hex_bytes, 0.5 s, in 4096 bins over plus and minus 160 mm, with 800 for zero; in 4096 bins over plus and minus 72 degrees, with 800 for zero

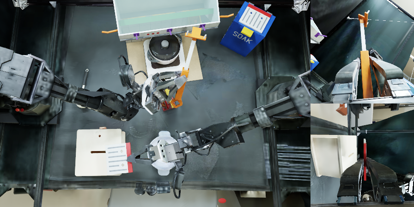R -70 683 -29, -93 23 -28, -23 -97 -4, 5. L 74 565 185, 75 -56 36, -13 -65 -75, 17. Camera 870, 0 98 20, 100 0 0

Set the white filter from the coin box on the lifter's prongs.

698C2D4FD9067E27E8FFF800800800800800800FFF
